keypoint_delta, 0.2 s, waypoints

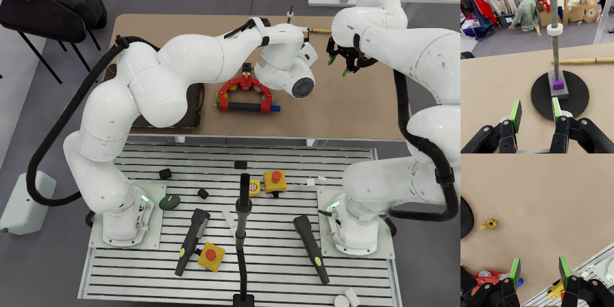R 364 912 728, -7 100 -1, 68 4 -73, 60. L 177 953 857, -8 47 88, 100 7 5, 48. Camera 1073, -1 91 41, 100 1 0

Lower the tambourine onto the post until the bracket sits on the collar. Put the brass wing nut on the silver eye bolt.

R495500509491499481510500517 L462475474498534477507532481
